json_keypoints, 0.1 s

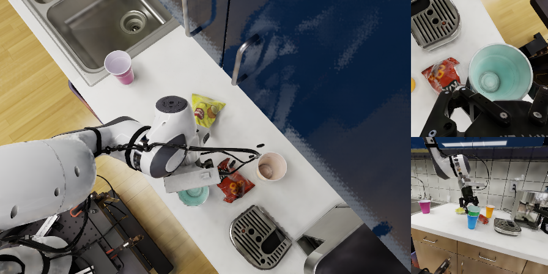R 476 -129 126, -21 -39 -90, -88 48 0, 87. Camera 446 -221 1029, 17 20 -96, 75 -66 0
{"arm": {"points": [500.8, -82.2, 234.1, 522.3, -154.6, 126.6, 428.7, -102.9, 126.2]}}

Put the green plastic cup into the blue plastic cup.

{"arm": {"points": [487.9, -92.9, 250.7, 523.2, -139.8, 133.2, 428.2, -90.6, 133.7]}}
